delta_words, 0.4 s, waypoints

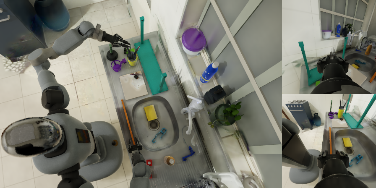R -62 1394 95, -19 72 67, 96 0 28, 37. L -81 1186 698, 94 26 -23, -23 -1 -97, 16. Camera 1444, 0 96 29, 100 0 0

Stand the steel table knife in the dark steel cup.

R close 1 L down 12 tipaway 0 close 16
